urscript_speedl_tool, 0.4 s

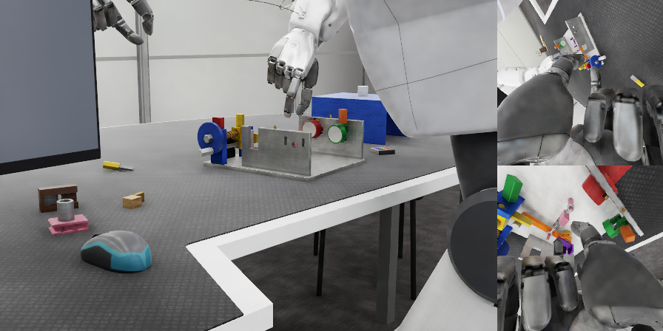R 93 144 1277, -13 99 10, 63 1 77, 30, tips -52 -77 196, -49 -115 196, -28 -79 94, -8 -80 88, 11 -86 81. L -170 -12 1007, 65 75 7, -64 50 59, 17, tips -47 85 188, -46 111 189, -26 85 90, -5 87 85, 13 92 75. Camera 251, 0 20 98, 100 0 0

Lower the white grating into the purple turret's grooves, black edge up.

speedl(in_tool([0.002, 0.001, -0.056, 0.00, 0.00, 0.00]), a=5) # right
rq_move(168) # right
set_thumb([0.000, 0.000, 0.000]) # right
set_index([0.000, 0.000, 0.000]) # right
set_middle([0.000, 0.000, 0.000]) # right
set_ring([0.000, 0.000, 0.000]) # right
set_little([0.000, 0.000, 0.000]) # right
speedl(in_tool([0.000, 0.000, 0.000, 0.00, 0.00, 0.00]), a=5) # left
rq_move(205) # left
set_thumb([0.000, 0.000, 0.000]) # left
set_index([0.000, 0.000, 0.000]) # left
set_middle([0.000, 0.000, 0.000]) # left
set_ring([0.000, 0.000, 0.000]) # left
set_little([0.000, 0.000, 0.000]) # left
